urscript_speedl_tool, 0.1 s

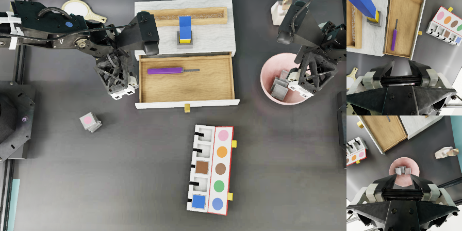R 245 689 272, -26 96 14, 47 0 88, 44. L -120 708 268, 29 96 -1, 24 -9 -97, 49. Camera 804, -3 97 24, 100 4 0

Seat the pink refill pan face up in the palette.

speedl(in_tool([0.002, 0.006, 0.003, 0.00, 0.00, 0.00]), a=5) # right
rq_move(83) # right
speedl(in_tool([-0.124, 0.049, -0.051, 0.07, -0.29, -0.35]), a=5) # left
rq_move(61) # left
